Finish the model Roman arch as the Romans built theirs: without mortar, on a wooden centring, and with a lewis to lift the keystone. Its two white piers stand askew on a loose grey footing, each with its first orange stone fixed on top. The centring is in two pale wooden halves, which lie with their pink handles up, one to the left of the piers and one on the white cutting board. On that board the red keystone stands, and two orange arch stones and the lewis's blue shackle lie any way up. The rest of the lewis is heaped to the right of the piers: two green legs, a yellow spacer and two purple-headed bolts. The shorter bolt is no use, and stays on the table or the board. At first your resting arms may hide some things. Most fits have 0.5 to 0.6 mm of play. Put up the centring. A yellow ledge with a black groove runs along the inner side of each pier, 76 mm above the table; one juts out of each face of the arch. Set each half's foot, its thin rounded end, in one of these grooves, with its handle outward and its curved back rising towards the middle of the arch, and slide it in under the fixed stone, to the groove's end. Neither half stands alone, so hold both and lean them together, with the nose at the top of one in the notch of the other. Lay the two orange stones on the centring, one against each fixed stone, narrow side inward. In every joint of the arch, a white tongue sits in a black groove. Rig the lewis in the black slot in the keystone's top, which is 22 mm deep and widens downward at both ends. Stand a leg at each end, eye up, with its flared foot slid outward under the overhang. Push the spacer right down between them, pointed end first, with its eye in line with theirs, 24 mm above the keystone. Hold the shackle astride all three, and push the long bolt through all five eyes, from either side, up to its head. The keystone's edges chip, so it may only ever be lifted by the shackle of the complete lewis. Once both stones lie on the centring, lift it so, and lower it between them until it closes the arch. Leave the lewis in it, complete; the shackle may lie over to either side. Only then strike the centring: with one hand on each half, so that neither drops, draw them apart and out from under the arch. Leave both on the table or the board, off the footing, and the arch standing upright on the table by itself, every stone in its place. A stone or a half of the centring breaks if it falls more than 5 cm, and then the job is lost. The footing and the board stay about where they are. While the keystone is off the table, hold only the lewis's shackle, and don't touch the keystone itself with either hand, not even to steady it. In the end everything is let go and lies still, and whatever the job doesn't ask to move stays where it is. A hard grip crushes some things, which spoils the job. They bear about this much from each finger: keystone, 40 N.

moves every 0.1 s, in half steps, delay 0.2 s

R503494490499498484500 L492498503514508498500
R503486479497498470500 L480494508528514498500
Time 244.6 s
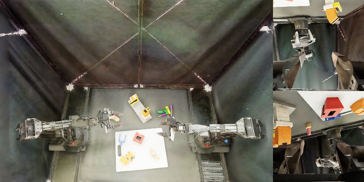C563 R535773320413549509479481404057 L479756332598517514486495599057

R493482463495494460500 L465506525534518503500
R486482455495490460500 L456518539538518510500
R482490455496488462500 L450536547531516518500
R480494455497488465500 L451546550524516523500
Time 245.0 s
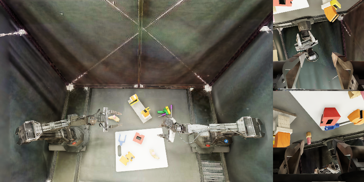C563 R536774316425566507477484404057 L476756333598516507496480598057

R482492464499492475500 L461542539516512521500
R479496461498490472500 L465542541510512525500
R476498457498490468500 L465542545506516529500
R481494466498492477500 L473530542505510522500
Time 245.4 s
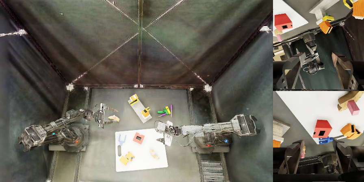C563 R534775308443582501480488403057 L467766340595531500511466593057

R481498462499490475500 L473532540502512523489
R476498457500490469500 L474536539500518527489
R475504447501488462500 L473538542498524532493
R475506446500486460500 L474536543498524532500
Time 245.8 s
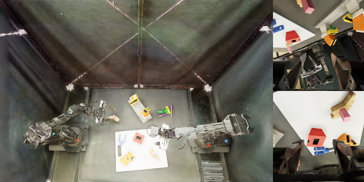C563 R531777302461592498483491402057 L462774346588547490527469591047

R476506448500488460488 L478532536498526530500
R477506451500488460488 L480530532501528530500
R480506455500490460493 L483526530501530530500
R481508457500490460500 L485522526504530529500
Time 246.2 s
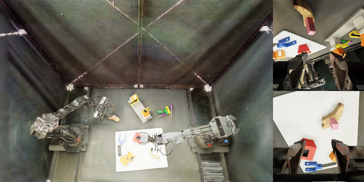C563 R528781293487599497487495401046 L458781350573563475548479585046

R486506464500490460500 L490518520505532527500
R489504468500492460500 L493516514505532527500
R494502475500492460500 L497512512507534526500
R498502481500494460500 L499510511510534525500
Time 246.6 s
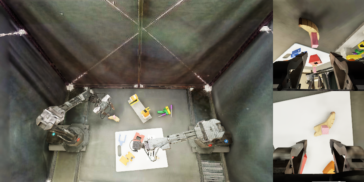C563 R526785287512599497491499400046 L455786353556574464565487575046

R502506487498496472500 L502506510509530522500
R505506494497496487500 L503502508509526518500
R504504495 L504498506509520513500
R502498496 L506494505507512508500
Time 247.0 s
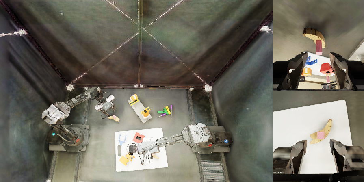C563 R526790285535594499494501400046 L453790354533584457581498558046

R502494496 L507498504505506503500
R501488498 L510500503
R501486498 L509504500
R502486496 L510506498
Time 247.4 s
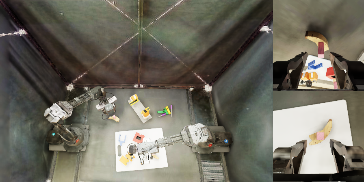C563 R527791284535594498494501400046 L454791353526586457585501553046

R501486498 L509508495501500498500
R501488498 L507504495
R498488499 L505500498
R500490500 L503498499
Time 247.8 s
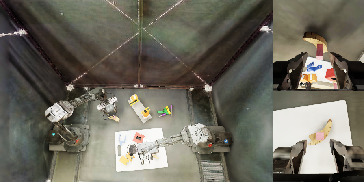C563 R527791284535594498494500400046 L455793353526587458585501553046

R500494500 L503496499
L504494497
L504494497
L503494499
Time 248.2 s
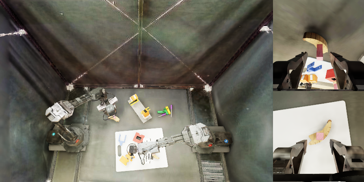C563 R527790284534594498494500400046 L455793353525587457585501553046

L502494501
L502494501
L502496501
hold
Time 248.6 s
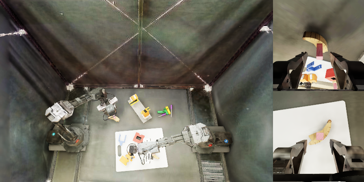C563 R527790284534594498494500400046 L455793353526587458585500553046

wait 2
R504518500501502498500 L504512497
R509530500 L505524494
R508528502 L504524493
R507528499 L505528489
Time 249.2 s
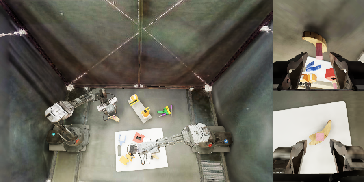C563 R527791284534594498494500400046 L455794353527587458585499553046

R510530498 L504528487
R510530498 L505528489
R510526498 L505524489
R507520499 L502520492
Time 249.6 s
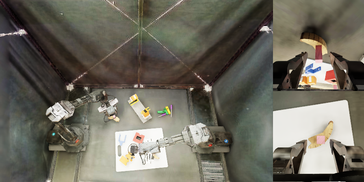C563 R529795284534594498494500400046 L457797351528587459585498553046

R507520499 L502518492
R507520499 L504520493
R507522499 L503522490
R507522499 L503518495
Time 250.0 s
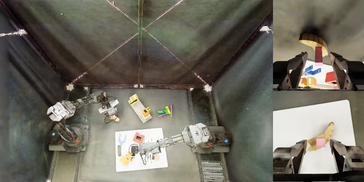C563 R530798284534594498494500400046 L457800350528587459585498553046

R505516498501500498491 L501514494499500502490
R504512500499500497491 L499510497501500503490
R504512500499500497495 L497508496498500504494
R504510502 L498506499
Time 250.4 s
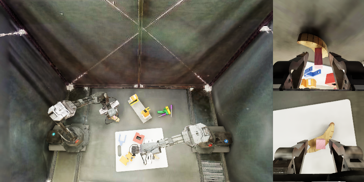C563 R530799284534594498494500400038 L458801349528587459585498553038

R502510501 L498506499
R502508501 L498506499
R502508501502500496492 L497504501499500502492
R502506501501500498492 L499502502500500500492
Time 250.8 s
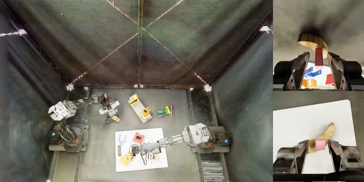C563 R530799284534594498494500400037 L458802349527587458585499553037

R499502502500502500495
hold
hold
hold
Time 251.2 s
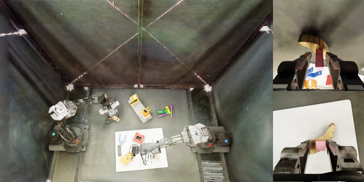C563 R530800284535594498494500400029 L458802349526587458585500553030

R500500500500500500494 L500500500500500500494
R500498500500500500494 L500498500500500500494
hold
hold
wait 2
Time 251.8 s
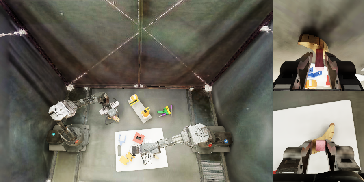C563 R530800284535594498494500400024 L458802349526587458585500553024

R500500500500500500476 L502498501503500499476
R500500500500500500476 L499500502500500500476
R501500498500500500485 L500500500500500500485
R500500500500500500485 L500500500500500500485
R500500500500500500485 L502500501500500500485
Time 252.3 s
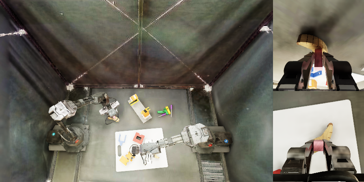C563 R530800284535594498494500400016 L458802349526587458585500553016

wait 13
R505474509497496512490 L503488504512500486490
R508448520494494522490 L505474504520500472490
R518432536490490533490 L509464504527498464490
R525436548490488539490 L510460507526496461490
R519460538493494528490 L504476506517496475490
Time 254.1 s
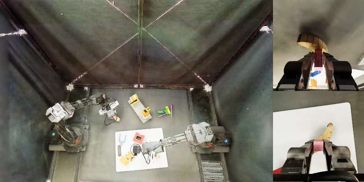C563 R532794286525597495497496400016 L459799349537586466585483550016

R521466539494494526490 L504480506513496478490
R527466549493490528490 L506478505516498477490
R528464552493490528490 L507478508516496477490
R527466558492492525490 L510476507514494476490
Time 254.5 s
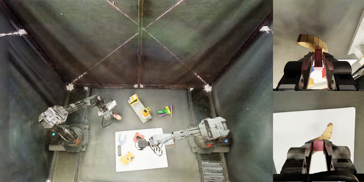C563 R537786294508599492504491400016 L462794350551582475581464547016

R528468561492492525490 L510478507514496476490
R530466566491492527490 L511476510516496477490
R528468570491494527490 L511476510516496477490
R524472570491494527490 L513476511514494476490
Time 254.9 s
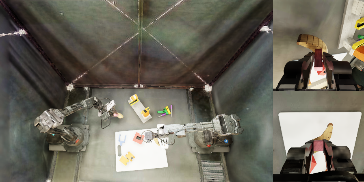C563 R541780303494599488511488401016 L464790351562577481575450542016

R523476571492494525490 L513476511514494476490
R515486547494496517490 L505488507508494484490
R511488550494496517490 L507486508508494484490
R508486557492492521490 L510482512510496480490
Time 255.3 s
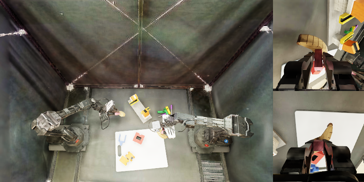C563 R546773316479596483517486402016 L467785352572568489567435536016

R510484576490492524490 L513480511513496478490
R507492555492498516490 L506486510508494484490
R499494551490498515490 L506492510505494485490
R494496557491492518490 L511494510506496483490
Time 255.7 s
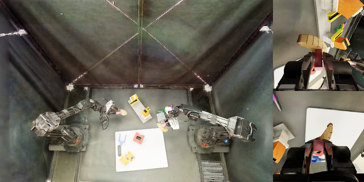C563 R549770329466592478523486404016 L470781353581559494558424530016

R492496576489494522490 L511496510507494481490
R491496564492498516490 L505502507504494487490
R484496564491496518490 L507498508505494485490
R480496568489492523490 L512494508507496481490
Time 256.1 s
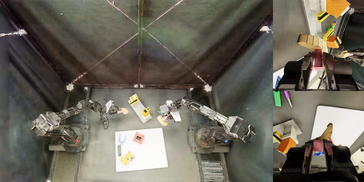C563 R549769339457587474528485405016 L473778354587550498549416524016

R480496586489492528490 L513492509509496478490
R486496560491496518490 L509498504503496486490
R479500557490496520490 L510498503503498484490
R469502563490492524490 L512496503510498480490
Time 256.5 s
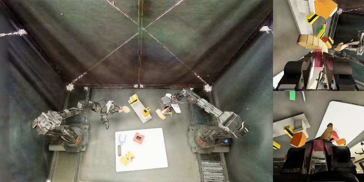C563 R548768351448579468535485407016 L476776356592539502538409518016

R469504576489492528490 L513496504511498478490
R468506583489494530490 L513498504510498476490
R463510580488492534490 L513500504511498472490
R465508567488492530490 L512502503510498476490
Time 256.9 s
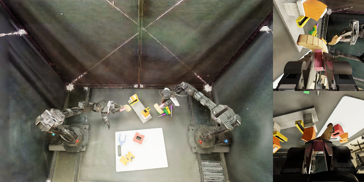C563 R543769362440569461543486411016 L479774358596526505526404508016

R462512564489492532490 L513500506511498472490
R460512558490490535490 L513502509514500471490
R469510545490492529490 L509504504511500477490
R470512534489492530490 L511516505504500487490
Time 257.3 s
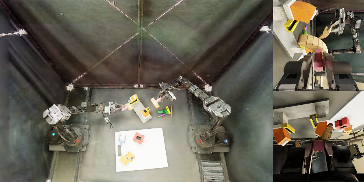C563 R537772373431555453550489414016 L482774359599509506509400498016

R471512528489492532490 L513522506499500493490
R473510523490492529490 L513524506
R480512513493496519490 L505514503
R483510503495498511490 L502504501
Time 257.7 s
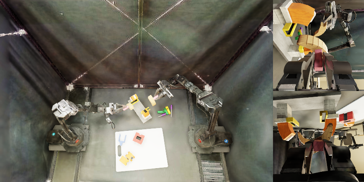C563 R533775377426540446556493418016 L484777361600503507503400496016

R486512497496500507490
R487510496497500505490
R486512493
R485514490
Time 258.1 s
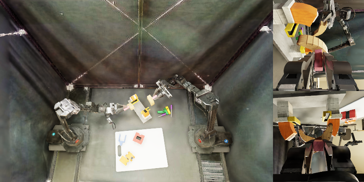C563 R532777378425537446556494418016 L484777361600502506503400496016

R486514488497498505490
R489512490497498505490
R491508491
R494504495
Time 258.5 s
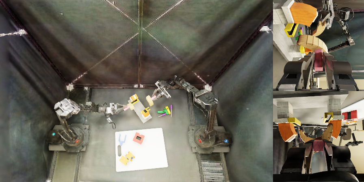C563 R530779377424536445557494418016 L484777361600502506502400496016

R494502495
R495504493
R495504493
R495502496
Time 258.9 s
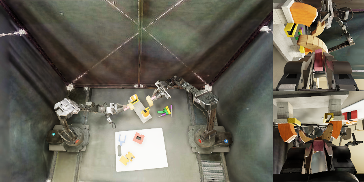C563 R530779377424535445557494418016 L484777361600502506502400496016

hold
hold
hold
hold
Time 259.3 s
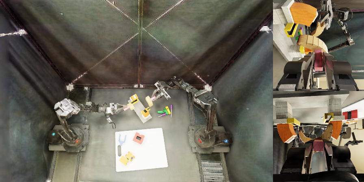C563 R529779377424534445557494418016 L484777361600502506502400496016

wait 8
R495504496 L505504504503498499490
R490510493 L513510506
R486516487 L515512510504500500490
R486520484499498497490 L518510513507500499490
R486520484 L519506516507500499490
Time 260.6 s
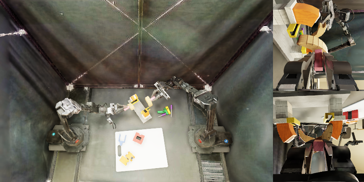C563 R528780376424534445557495418016 L485780361600503507503400496016

R488520488 L518506513
R492514489 L513502511
R495512491 L511502510
R495514491 L512504508
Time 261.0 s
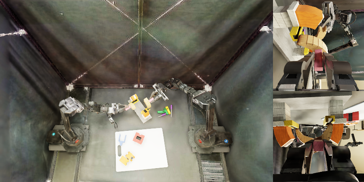C563 R526782374425535444558495419016 L487781363600503507503400493016

R495514493 L511506510
R495516491 L510506507
R495516491 L511506505
R496514489 L511508505
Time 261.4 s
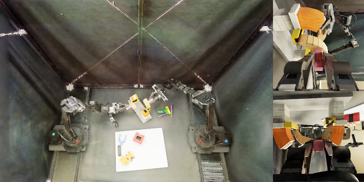C563 R525784373425535444558495419016 L488783365600502508503400493016

R497512492 L508502502
R498512495 L506502501
R501508498 L506500501
R501506498 L504500500
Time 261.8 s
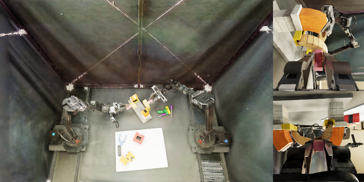C563 R524785372425535444558495419016 L488784365600502508502400493016

R501506498 L506500501
R501506498 L506500501
hold
hold
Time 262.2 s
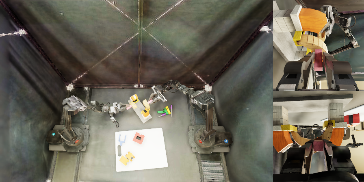C563 R524785372425535444558494419016 L489784365600502508502400493016

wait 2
R500500500496502498490 L501498498503502499490
R497498501493504496490 L501496498
R495498497495504497490 L506496505
R493498496 L511496505
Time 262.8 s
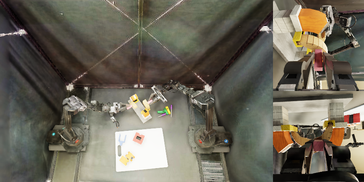C563 R524785372424534444557493418016 L489784365600502507502400492016

R490498493 L512496508
R486498488 L513496509
R487496491 L511496505
R487496489 L505496503
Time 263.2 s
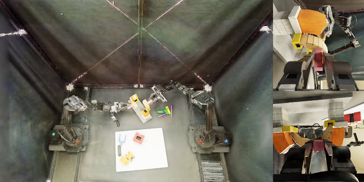C563 R524785372424534445555491417016 L491784367600502507503400491016

R487496489
R492496494
R494496495
R495496496
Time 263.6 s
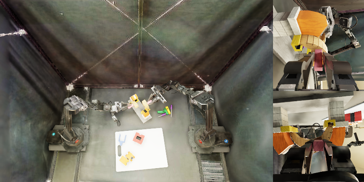C563 R523785371424534445555491417016 L491784367600502507503400491016

R494498495 L501496498
R495498496
R497496496
hold
hold
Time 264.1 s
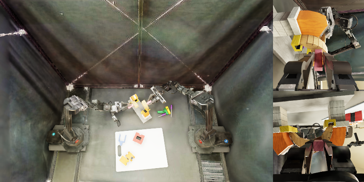C563 R522785371424534445555491417016 L491784367600502507502400491016

R501496503
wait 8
R500498500504498502490 L508500506
R501498498509498504490 L514500512499500502490
R501500498507498504490 L522502515
L522504518
L522504518497500501490
L521504517
